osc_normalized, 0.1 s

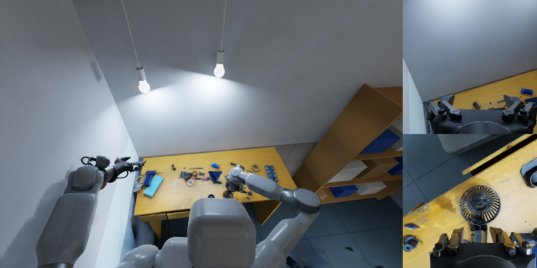R 491 -209 57, 18 -5 -98, 36 93 2, 48. L 415 334 517, 78 -23 -59, -26 -97 3, 89. Camera -84 11 1212, 70 0 -71, 2 -100 1

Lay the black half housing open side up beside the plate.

[-0.009, 0.011, -0.007, 0.013, 0.011, 0.004, -0.04, 0.000, 0.000, 0.000, 0.000, 0.000, 0.000, -1.00]
